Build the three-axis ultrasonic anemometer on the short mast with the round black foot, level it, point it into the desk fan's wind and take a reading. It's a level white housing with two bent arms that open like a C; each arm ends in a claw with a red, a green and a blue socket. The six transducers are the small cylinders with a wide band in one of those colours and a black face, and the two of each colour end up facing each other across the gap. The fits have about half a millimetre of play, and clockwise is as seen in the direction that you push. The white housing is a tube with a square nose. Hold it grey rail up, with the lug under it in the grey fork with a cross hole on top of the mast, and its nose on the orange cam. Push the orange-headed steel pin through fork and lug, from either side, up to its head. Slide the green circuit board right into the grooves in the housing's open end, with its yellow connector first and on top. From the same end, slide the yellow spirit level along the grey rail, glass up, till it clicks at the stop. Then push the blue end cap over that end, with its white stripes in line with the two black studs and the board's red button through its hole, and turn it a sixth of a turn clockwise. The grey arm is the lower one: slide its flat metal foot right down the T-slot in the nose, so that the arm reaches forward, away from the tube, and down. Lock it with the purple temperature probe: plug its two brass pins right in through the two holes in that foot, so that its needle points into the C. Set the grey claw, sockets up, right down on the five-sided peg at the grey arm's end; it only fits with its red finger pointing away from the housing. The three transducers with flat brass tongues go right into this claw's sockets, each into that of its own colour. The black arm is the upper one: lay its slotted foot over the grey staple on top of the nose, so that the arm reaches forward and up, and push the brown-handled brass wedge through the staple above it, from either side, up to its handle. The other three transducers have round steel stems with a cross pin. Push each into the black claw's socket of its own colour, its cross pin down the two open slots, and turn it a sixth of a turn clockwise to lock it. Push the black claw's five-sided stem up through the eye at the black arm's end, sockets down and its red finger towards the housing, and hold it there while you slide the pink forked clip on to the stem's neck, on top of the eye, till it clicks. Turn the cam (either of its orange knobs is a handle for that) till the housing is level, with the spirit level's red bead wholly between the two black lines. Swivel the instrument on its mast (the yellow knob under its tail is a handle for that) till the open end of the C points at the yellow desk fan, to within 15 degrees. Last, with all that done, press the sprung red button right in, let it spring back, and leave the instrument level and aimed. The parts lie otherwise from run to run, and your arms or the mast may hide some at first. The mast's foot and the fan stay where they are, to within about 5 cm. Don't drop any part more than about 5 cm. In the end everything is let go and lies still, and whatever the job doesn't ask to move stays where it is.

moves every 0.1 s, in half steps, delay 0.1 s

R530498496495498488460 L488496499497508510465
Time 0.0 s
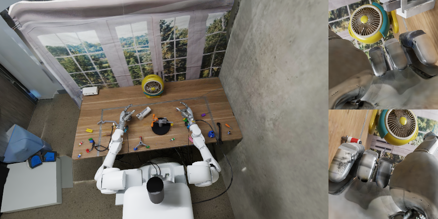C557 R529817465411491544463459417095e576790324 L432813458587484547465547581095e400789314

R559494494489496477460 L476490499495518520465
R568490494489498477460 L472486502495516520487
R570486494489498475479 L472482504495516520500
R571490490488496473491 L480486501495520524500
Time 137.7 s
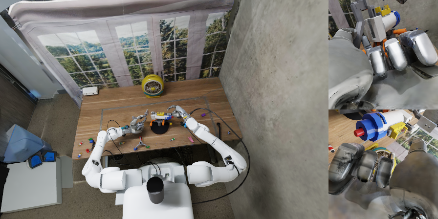C557 R504783430414550511471471409041e605763322 L457806435564448556571569483012e385777319

L514506507
L510506507
L510508507
L514506507
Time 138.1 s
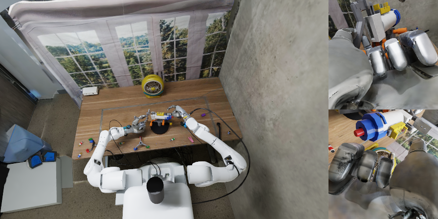C557 R504783430414550511471471409041e605763322 L460807436565448556571569482012e387778320

L514506507
L514506507
L510506505
L506504504
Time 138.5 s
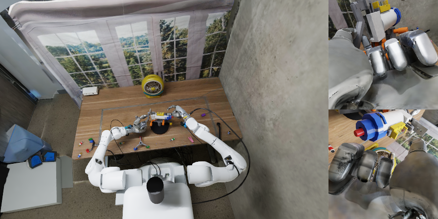C557 R504783430414550511471471409041e605763322 L462808437564448556571568482012e388779321

L502504502
hold
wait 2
L502502504500502500491
L506502506500504502491
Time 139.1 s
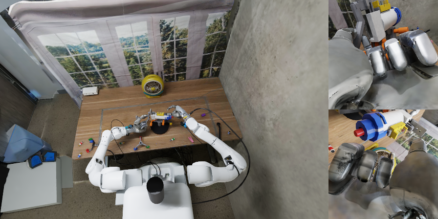C557 R504783430414550511471471409041e605763322 L463808438565448556571569482012e389779322

L506500506
L502502502
L500506500
L502504498
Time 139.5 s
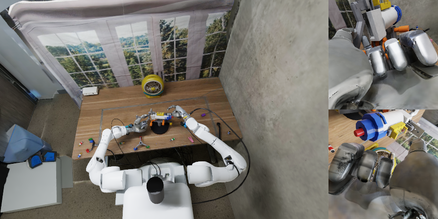C557 R504783430414550511471471409041e605763322 L463809439566449555570569481012e389778324

L502502500
L502504500
L502504500
L502504498
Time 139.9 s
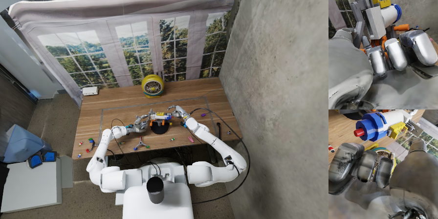C557 R504783430414550511471471409041e605763322 L463809439566449555570569481012e390779324

hold
L500504498
L500504498
L500506500
